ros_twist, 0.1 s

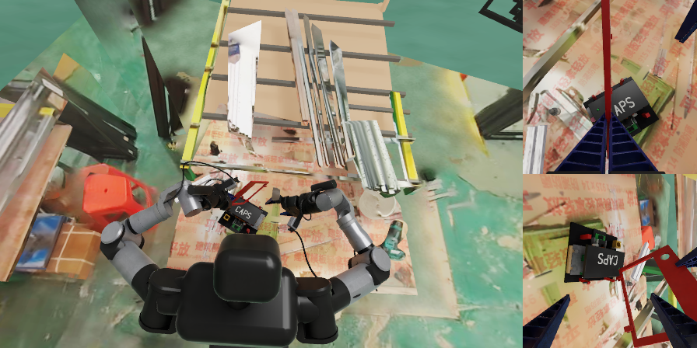R 370 -107 235, -4 72 -69, 21 68 70, 103. L 406 76 264, 34 -53 -78, -84 -55 0, 6. Camera 10 -49 1379, 42 1 -91, 5 -100 1

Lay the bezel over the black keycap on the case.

right_twist: {linear: {x: -0.012, y: -0.044, z: -0.021}, angular: {x: -0.04, y: 0.06, z: -0.05}}
right_gripper: {position: 0.103}
left_twist: {linear: {x: -0.008, y: 0.000, z: -0.005}, angular: {x: 0.78, y: -0.57, z: -0.83}}
left_gripper: {position: 0.000}
